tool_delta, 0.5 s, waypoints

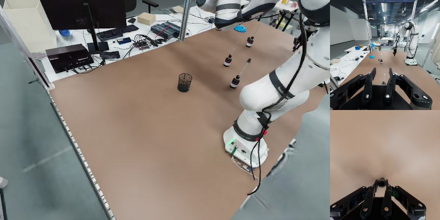R 1329 715 1479, 0 100 0, 100 0 -8, 29. L 423 304 1020, 73 29 62, 65 0 -76, 47. Camera 755, 6 76 65, 100 -8 0

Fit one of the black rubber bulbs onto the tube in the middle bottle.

R499499487500500500472 L501501513499500500499
